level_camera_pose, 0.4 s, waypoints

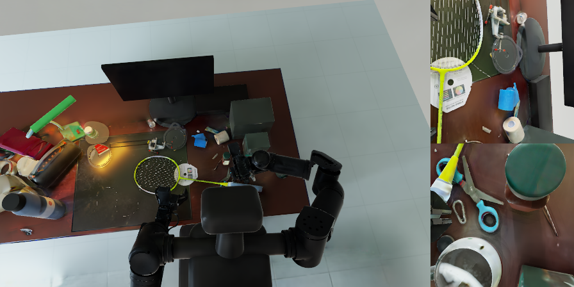R 112 1275 279, 0 100 0, 96 0 27, 5. L -193 1213 219, 10 57 81, 99 -2 -11, 107. Camera 1344, 0 94 33, 100 0 0
R528819320500600500596500527005 L452803305510557581599498489107

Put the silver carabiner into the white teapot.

R529818319500600500599500490011
